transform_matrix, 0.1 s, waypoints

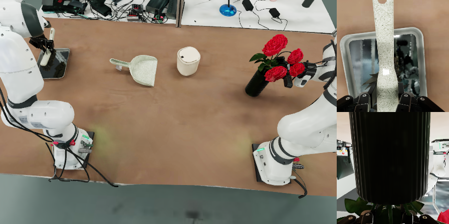R 428 -482 240, 9 100 1, -100 9 0, 37. L 556 830 101, 3 1 -100, 3 -100 -1, 35. Camera -289 14 1030, 45 2 -89, 7 -100 1
right matrix: 0.000 -0.996 0.092 0.428 0.010 0.092 0.996 -0.482 -1.000 0.001 0.010 0.240; gripper: 0.037
left matrix: 0.999 0.026 0.034 0.556 0.025 -1.000 0.010 0.830 0.034 -0.010 -0.999 0.101; gripper: 0.035

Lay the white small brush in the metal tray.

right matrix: 0.002 -0.996 0.095 0.427 0.004 0.095 0.996 -0.482 -1.000 -0.002 0.004 0.240; gripper: 0.000
left matrix: 0.994 0.107 0.015 0.562 0.107 -0.994 0.002 0.843 0.015 -0.001 -1.000 0.104; gripper: 0.000
